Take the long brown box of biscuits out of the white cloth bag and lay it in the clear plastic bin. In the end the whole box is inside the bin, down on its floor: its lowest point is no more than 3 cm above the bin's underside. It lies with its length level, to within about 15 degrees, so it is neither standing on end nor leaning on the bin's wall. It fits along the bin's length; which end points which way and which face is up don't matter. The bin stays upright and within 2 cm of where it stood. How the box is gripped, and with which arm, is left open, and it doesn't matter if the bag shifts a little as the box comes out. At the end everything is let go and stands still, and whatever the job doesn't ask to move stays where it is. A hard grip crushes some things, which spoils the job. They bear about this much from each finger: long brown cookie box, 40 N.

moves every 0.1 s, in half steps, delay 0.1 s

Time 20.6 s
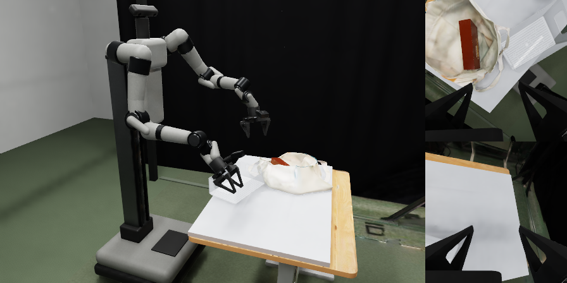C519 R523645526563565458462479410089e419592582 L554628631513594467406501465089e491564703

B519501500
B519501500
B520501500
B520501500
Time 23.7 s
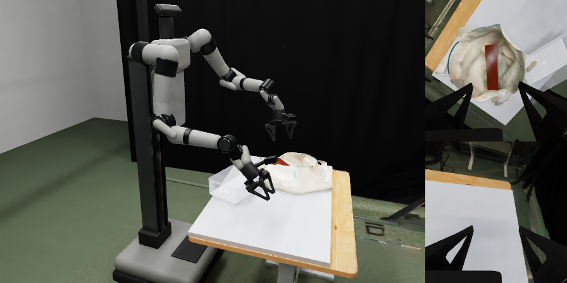C519 R552645513563565458462479410089e448592569 L582628618513594467406501465089e519564690

B518494500
B518494500
B514495500
B509497500
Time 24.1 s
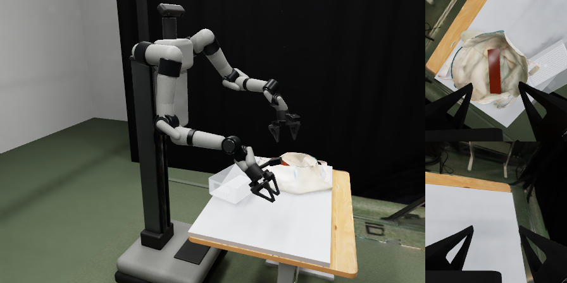C519 R555645510563565458462479410089e451592566 L586628615513594467406501465089e522564687

B505499500
hold
hold
hold
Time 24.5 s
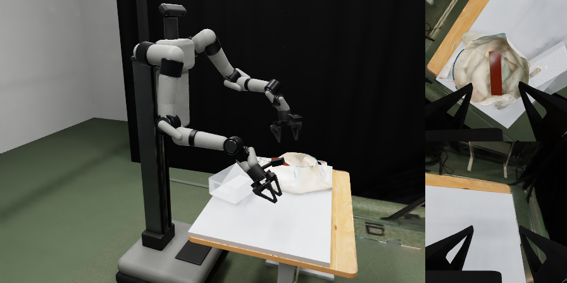C519 R556645509563565458462479410089e452592565 L587628614513594467406501465089e523565686

hold
L502524499
L503552497502496499500
L500586494503494501500
L496598486500494500500
L499582487
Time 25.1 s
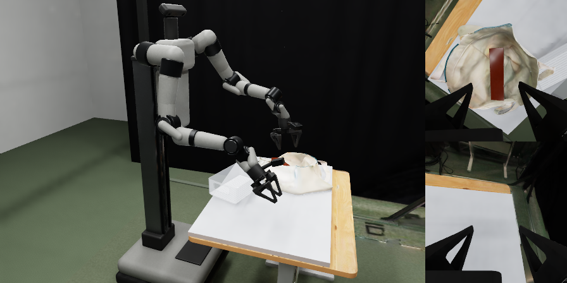C519 R556645509563565458462479410089e453592565 L587643614513594469407501462089e522568682

L498564490498496501500
L506526493
L508500494
L507494497
